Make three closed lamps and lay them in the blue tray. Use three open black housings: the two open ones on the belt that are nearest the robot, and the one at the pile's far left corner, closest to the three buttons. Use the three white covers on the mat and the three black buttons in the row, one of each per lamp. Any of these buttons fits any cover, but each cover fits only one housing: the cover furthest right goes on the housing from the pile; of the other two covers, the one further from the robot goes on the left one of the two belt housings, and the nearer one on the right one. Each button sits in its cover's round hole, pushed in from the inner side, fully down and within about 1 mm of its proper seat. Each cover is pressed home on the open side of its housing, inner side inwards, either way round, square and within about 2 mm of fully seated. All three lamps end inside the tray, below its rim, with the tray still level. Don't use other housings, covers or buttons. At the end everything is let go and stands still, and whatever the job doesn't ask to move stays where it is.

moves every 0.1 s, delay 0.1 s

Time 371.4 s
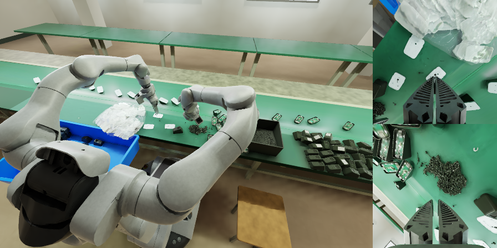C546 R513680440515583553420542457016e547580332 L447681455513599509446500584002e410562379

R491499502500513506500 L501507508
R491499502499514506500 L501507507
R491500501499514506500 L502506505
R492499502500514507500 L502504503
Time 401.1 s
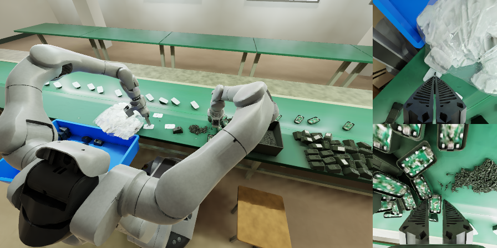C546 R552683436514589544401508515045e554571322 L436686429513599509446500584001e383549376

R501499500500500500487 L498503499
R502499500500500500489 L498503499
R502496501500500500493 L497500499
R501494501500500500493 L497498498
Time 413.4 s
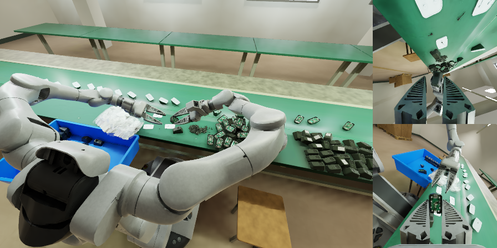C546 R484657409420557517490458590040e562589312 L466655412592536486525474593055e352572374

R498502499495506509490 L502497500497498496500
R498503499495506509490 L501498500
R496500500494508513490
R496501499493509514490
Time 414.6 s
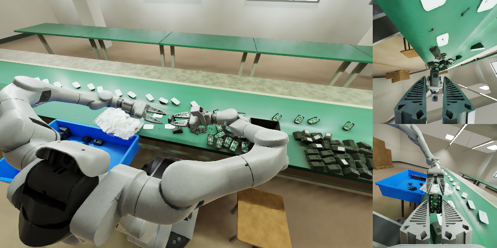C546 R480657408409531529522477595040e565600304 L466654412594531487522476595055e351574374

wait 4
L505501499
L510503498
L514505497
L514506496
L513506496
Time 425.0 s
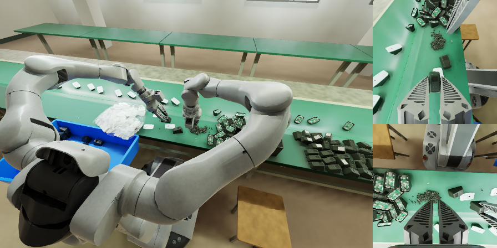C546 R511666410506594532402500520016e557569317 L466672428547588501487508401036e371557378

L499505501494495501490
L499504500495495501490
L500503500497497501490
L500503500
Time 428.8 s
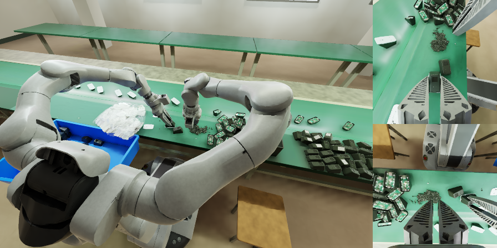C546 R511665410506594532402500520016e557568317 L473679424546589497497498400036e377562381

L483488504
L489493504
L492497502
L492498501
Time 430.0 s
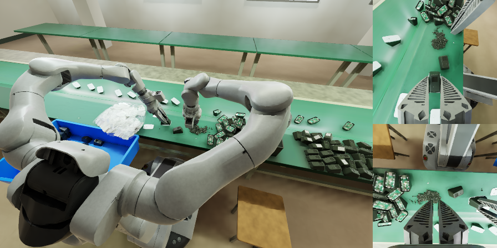C546 R511665410506594532402499520016e557568317 L466674425546589498498499400036e371559379

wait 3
L497500497501503500500
L494500494502506500500
L489498487503511499500
L485497483503515498500
L483495481504517498500
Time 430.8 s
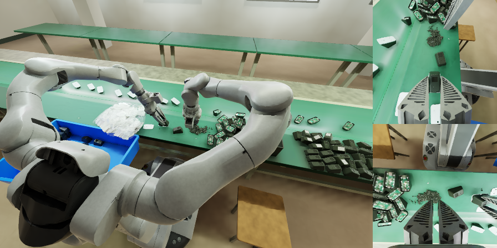C546 R511665410506594532402499520016e557568317 L462675422545589495486502401036e368559378

L483495481504518497500
L483495479504519497500
L482496479504519497500
L482495479504519497500e476509491
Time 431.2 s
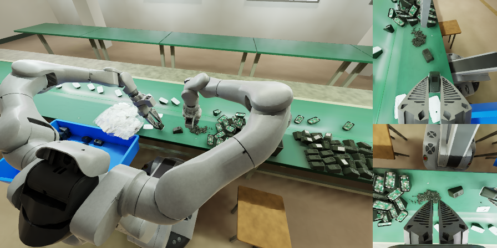C546 R511665410506594532402499520016e557568317 L454674414545589489461508408036e359559374

L481495480504519498500e476510491
L481498478504518498500
L481499477504518498500
R494502502 L481498478504519497500
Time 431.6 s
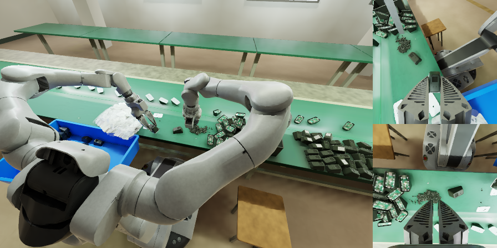C546 R511665410506594532402499520016e557568317 L445673407543589483438515423036e351562371

R488503504 L482497479504519497500
R476506506 L481497480504518498500
R468506509 L482497480504518498500
R475505507 L489498487502512498500
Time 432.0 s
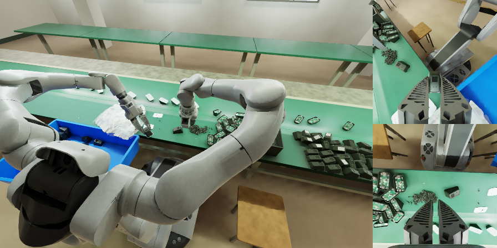C546 R505667411506594532402499520016e554568321 L437673399540589477421521443036e346564367

R475505507 L489498487502511499500
R469506509 L485499486503513499500
R471506508 L488498486503512498500e498494496
R471507508 L488498486503512498500e499492496
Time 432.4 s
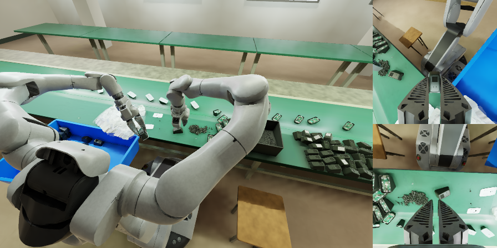C546 R494669414506594532402499520016e548569328 L432673393537589474412524458036e343565366

R468507509 L488493490505515498500
R471506507 L490495491503512498500
R471507507 L487498488503512499500
R467508509 L485498485503514499500
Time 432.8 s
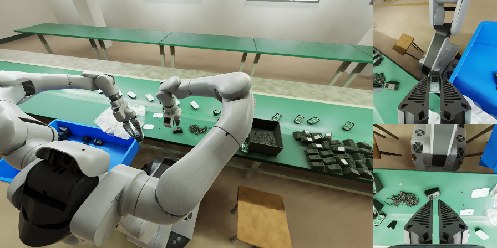C546 R483672417506594532402500520016e541570335 L427672389534590472407527475036e342563364

R471508507 L488498486502512499500e500492497
R471509507 L488498487503512498500e501490496
R467510509e473503516 L487494489505515498500
R471509507e475501513 L490494490504513498500
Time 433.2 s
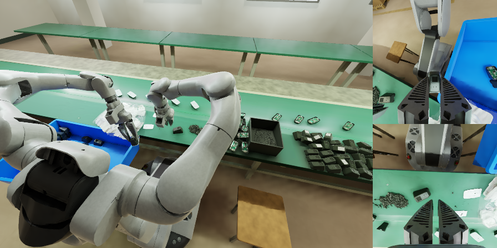C546 R471675420506594532402499520016e532573341 L421672383529591469404528493036e341562363

R472509507 L488497486503513498500
R469510508 L484498483504515498500e497493494
R475508505 L489497487503512499500e501489496
R481506503 L488497488503512500500
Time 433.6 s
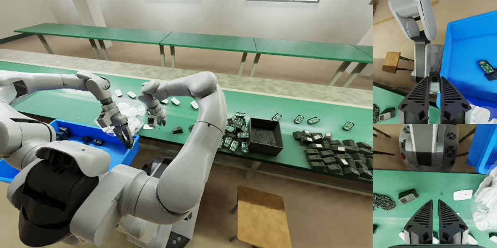C546 R460679423506594532402500520016e522575346 L415672378525592468405530513036e340561360

R485504504 L479504481502515501500
R488503502e489497503 L484504484501511501500
R494501501e493493501 L484507484500509503500e504492500
R500498502 L478512481500511505500e506490501
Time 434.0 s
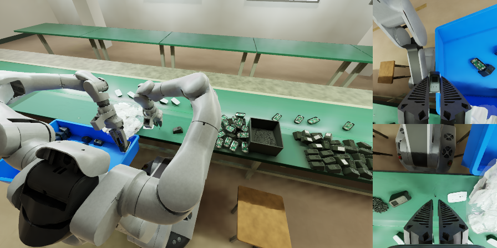C546 R455681423506595532402499520016e518576348 L409673373519593468408528527036e339560359

R500498502 L476511480500512505500
L476512478500512505500
L474514477500512506500
L474514476499511506500e503498501
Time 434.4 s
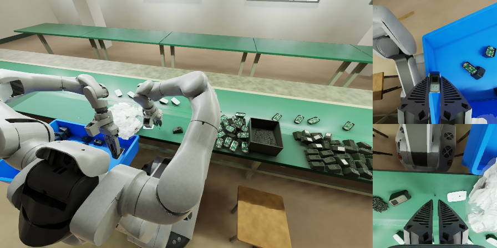C546 R455680424506594532402500520016e517575348 L398679365505594466412520543036e340559360

Re498493499 L484509484499507504500e504495502
Re498493499 L485507486500507503500
R500497502 L479511482500510505500
L474514478499511506500e503501503
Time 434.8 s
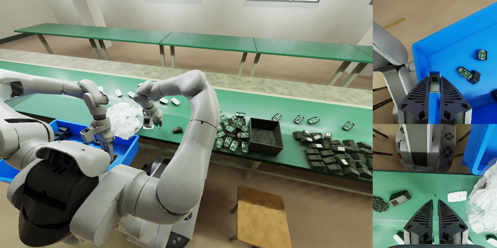C546 R455680424506595532402500520016e516573348 L390684358494594466416514553036e341558360

L483510484499507504500
L484509484499507504500
L479513481500509505500
L474516476499511506500
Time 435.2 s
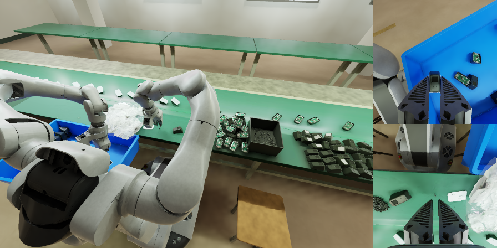C546 R455680424506594532402500520016e516573348 L382688352484593467423509563036e341559361

L485510483499507503500e505500505
L484510483499507504500e507499506
L479512483500509505500
L474515477499511506500
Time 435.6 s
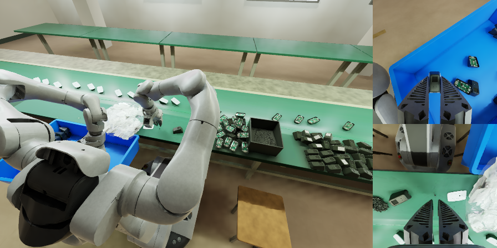C546 R455680424506594532402499520016e516573348 L374693345474592470430504572036e343561363

Re498495499 L477521477499510506500
Re498494499 L480524480499508505500
R499499501 L488517485499504503500
L495516491e507511509
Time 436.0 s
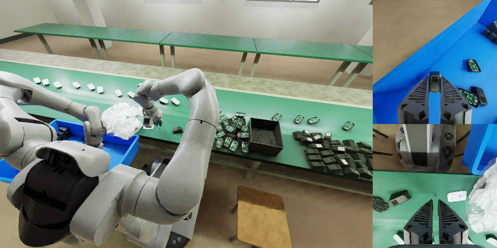C546 R455680424506594532402499520016e516572348 L366701338464589473439499580036e345566367

L499518497e508512510
L499518497
L499512496
L500510496
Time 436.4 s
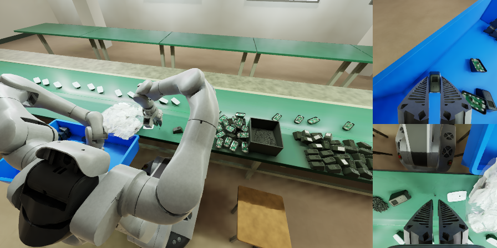C546 R455680424506594532402500520016e515572348 L365707337463589474440499580036e347570370

L501510499
L500509498
L500508498
L501505498
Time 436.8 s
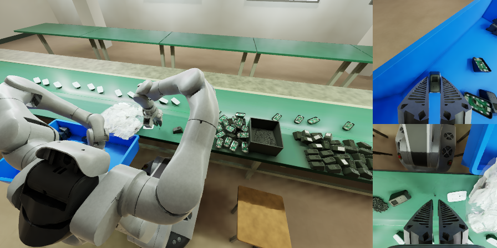C546 R455680424506594532402499520016e515572348 L365710337463589474440499580036e348573371

L501505499e499509501
L501505499e498510501
L499506497
L499504498
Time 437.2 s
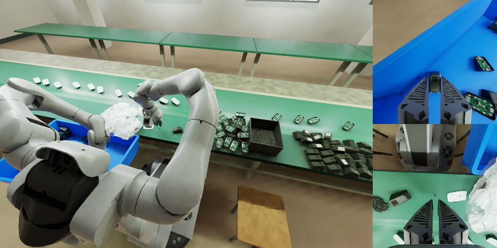C546 R455680424506594532402499520016e515572348 L365713337463589474440499580036e348575371

L500503499
L501503499
L501502499
L501501499
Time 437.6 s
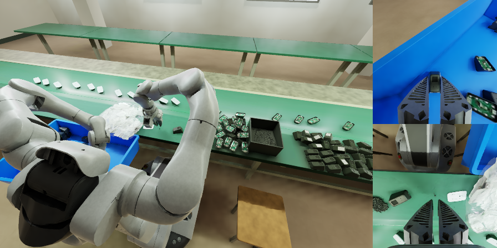C546 R455680424506594532402499520016e515572348 L365714337463589474440499580036e348576372

hold
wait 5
R500502500 L500500500499501500514
R501504500500499500500 L500500500499501500511
R501507500 L499500499500500500507
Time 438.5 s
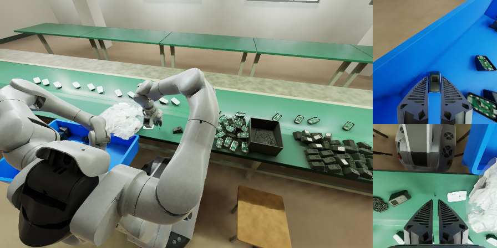C546 R455680424506594532402499520016e515572348 L365714337463589473440500580042e348576372

R501510500500497500500
R501509500 L499496500
R501508499 L500492501
R501507499 L500482500
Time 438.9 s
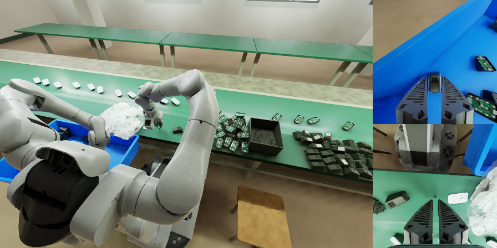C546 R455683424505594532402499518016e516573348 L365713337463589473440499580046e347575371

R500506500 L501477499
R500504500 L502483502
R500503500 L502486502
R501502500 L500485500
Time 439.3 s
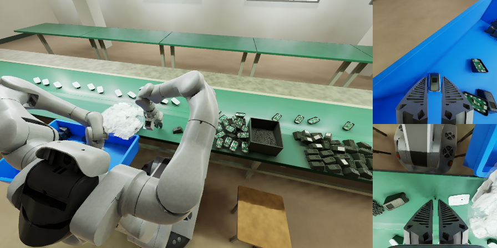C546 R455685424505595532402499518016e516574348 L365707337463589473440499580046e346572369

R500503500 L501486500
R500503500 L501488500e504487499
R500502500 L501491499e506488501
R501502501 L502493502
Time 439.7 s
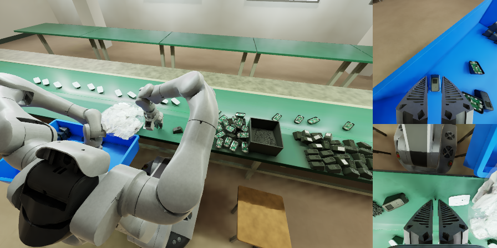C546 R455686424505595532402499518016e516574348 L365702336463589473440500580046e345567367

R501502501 L501494501
R500502500 L501494499
R500502500 L501494498
R500502500 L500496498
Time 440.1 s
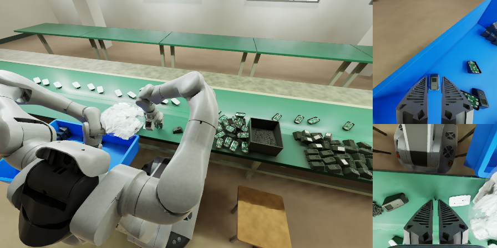C546 R455686424505595532402499517016e516575348 L365700337464589474440499580046e345565367

R500502500 L500498499
R500502500 L500498498
R500502500 L500499498
R500502500 Le504497503
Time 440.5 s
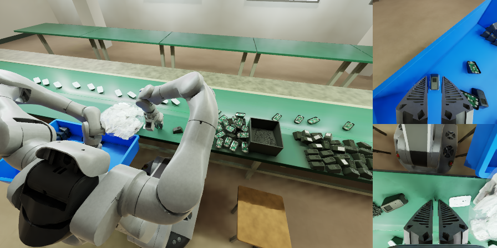C546 R455687424505595532402499517016e516575348 L365699337464589474440499580046e345564367

Le504497503
hold
hold
hold
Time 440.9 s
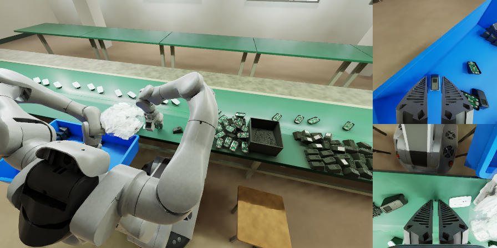C546 R455687424505595532402499517016e516575348 L365699337463589473440500580046e346563367

hold
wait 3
R500500500500500500495
R500500500500500500495
R500500500500500500495
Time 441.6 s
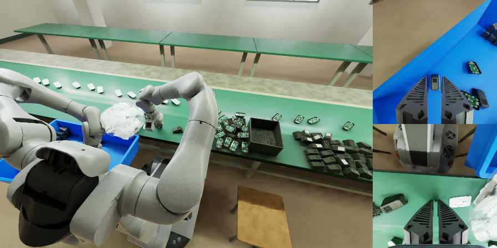C546 R455687424505594532402499517012e516575348 L365699337463589473440500580046e346563367

R500500500500500500495
R500500500500500500495
hold
R500496500
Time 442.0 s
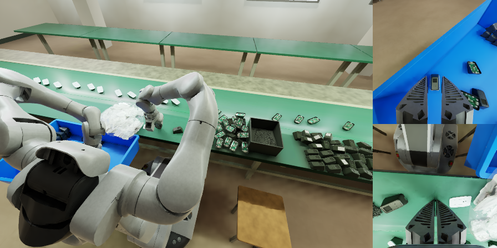C546 R455687424505594532402499517003e516575348 L365699337463589473440500580046e346563367

R500492500
R500485500
R499481499
R498482498
R498486498
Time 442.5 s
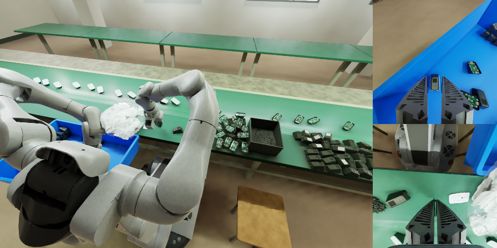C546 R456682425505594533402500517003e516573348 L365699337463589473440500580046e346563367

R497492497
R497496497
R497498497
R497498497
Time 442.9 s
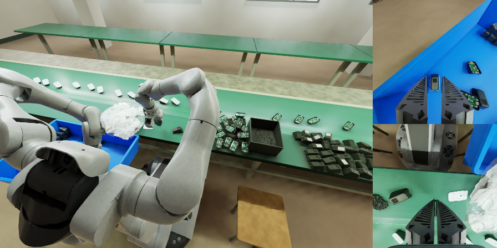C546 R456680425506594533402500517003e516571347 L365699337463589473440500580046e346563367

R497498497
R499498498
hold
hold
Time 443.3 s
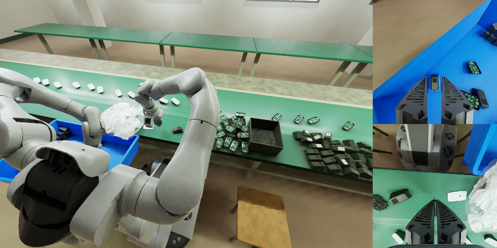C546 R455680424505594533402499517003e516571347 L365699337463589473440500580046e346563367

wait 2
R500499499501498499500
R500498499502496497500
R501496500504491494500
R501495498505487492500
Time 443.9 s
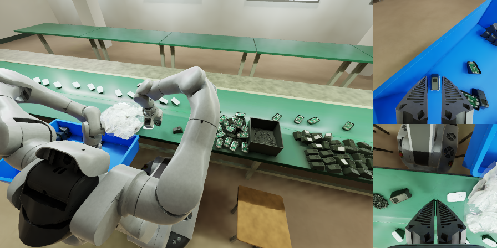C546 R455679424506594534401501513003e516570347 L365699337463589473440500580046e346563367

R501494496505484491500
R501493496505483490500
R502494496505483490500
R502494496505483490500e500490497
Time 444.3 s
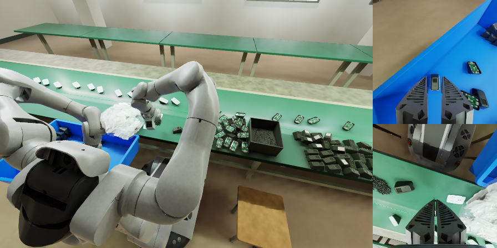C546 R454676422509590542401513493003e515565346 L365699337463589473440500580046e346563367

R502494495506484490500e500491497
R501493495506484490500
R500492496506484490500
R502493496505484490500
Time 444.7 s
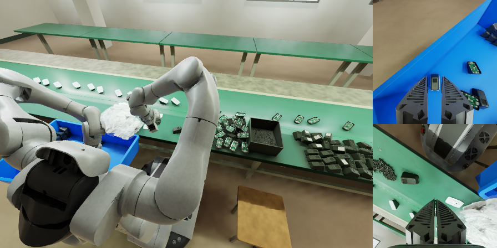C546 R454673421510585552408527473003e514560345 L365699337463589473440500580046e346563367

R501494495505483490500 L506497505501501499495
R502494496505483490500 L512494509502502497495
R502495495505485491500 L522490515503502494495
R502496496504487492500e502495497 L527486518504502492495
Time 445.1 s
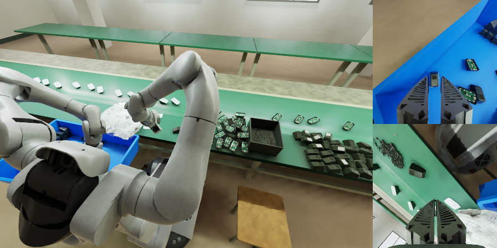C546 R453670419508580560421541456003e514555343 L368698340465591476441499581040e346562366

R501497496503489493500e502497498 L526487517504502492495
R502496497503490494500 L527487518504502491495
R500495498504490494500 L529486519504502491495
R502496497504490493500 L530485522505503491495
